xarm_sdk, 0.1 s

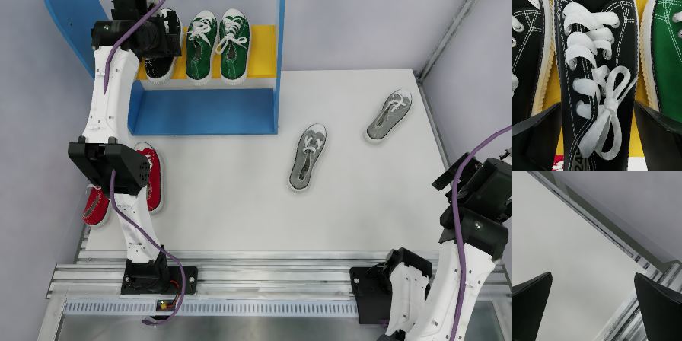R 168 -454 211, 56 -66 -51, -76 -65 0, 86. L 543 291 317, 81 3 -59, 3 -100 -1, 74. Camera -111 24 859, 47 3 -88, 0 -100 -3
right.set_servo_cartesian([167.6, -454.3, 210.8, -179.9, -59.3, -49.9])
right.set_gripper_position(850)
left.set_servo_cartesian([543.2, 291.1, 317.5, -178.9, -53.7, 0.7])
left.set_gripper_position(728)

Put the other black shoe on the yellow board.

right.set_servo_cartesian([167.7, -454.3, 211.0, -179.9, -59.3, -49.9])
left.set_servo_cartesian([545.2, 295.4, 317.3, -179.8, -53.8, 0.9])
left.set_gripper_position(322)
